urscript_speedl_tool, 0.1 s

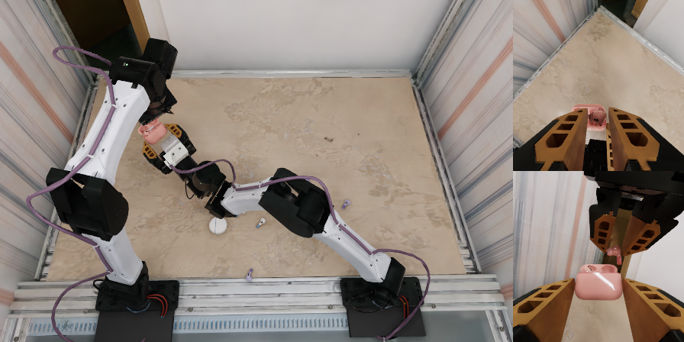R -248 752 530, -67 -31 67, 74 -21 64, 60. L -261 698 566, -31 86 40, 75 -3 66, 22. Camera 950, 0 87 50, 100 -1 0

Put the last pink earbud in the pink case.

speedl(in_tool([0.003, -0.003, -0.001, 0.00, 0.00, 0.00]), a=5) # right
rq_move(205) # right
speedl(in_tool([-0.019, 0.005, 0.010, -0.01, -0.03, -0.04]), a=5) # left
rq_move(206) # left
